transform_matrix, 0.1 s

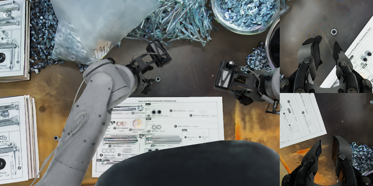R 339 -242 138, 19 42 -89, 91 -41 0, 20. L 413 -25 52, 23 -44 -87, -89 -45 -1, 20. Camera 190 25 1047, 18 -2 -98, -12 -99 0
right matrix: 0.364 0.913 0.186 0.339 0.812 -0.409 0.416 -0.242 0.455 -0.001 -0.890 0.138; gripper: 0.020
left matrix: 0.385 -0.894 0.229 0.413 -0.780 -0.448 -0.438 -0.025 0.494 -0.010 -0.869 0.052; gripper: 0.020

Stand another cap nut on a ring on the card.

right matrix: 0.382 0.906 0.183 0.344 0.817 -0.424 0.390 -0.249 0.431 0.000 -0.902 0.141; gripper: 0.019
left matrix: 0.331 -0.926 0.180 0.412 -0.820 -0.376 -0.431 -0.030 0.467 -0.005 -0.884 0.050; gripper: 0.019
